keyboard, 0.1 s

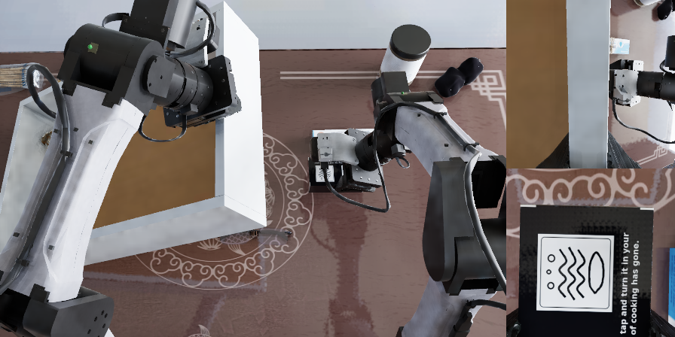R 146 815 364, -40 91 1, 0 -1 100, 57. L -44 553 356, 46 83 31, 87 -49 1, 15. Camera 860, -2 91 42, 100 2 0

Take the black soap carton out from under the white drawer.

R> d3 f3 x6 L> x15
